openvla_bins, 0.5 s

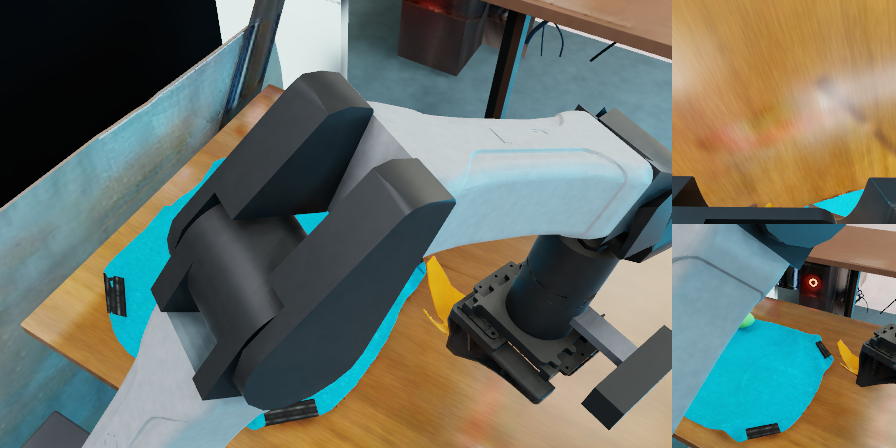R 128 101 626, -11 66 74, -77 41 -48, 43. Camera 610, 0 -63 -77

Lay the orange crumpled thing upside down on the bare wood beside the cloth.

145 144 133 127 136 138 136
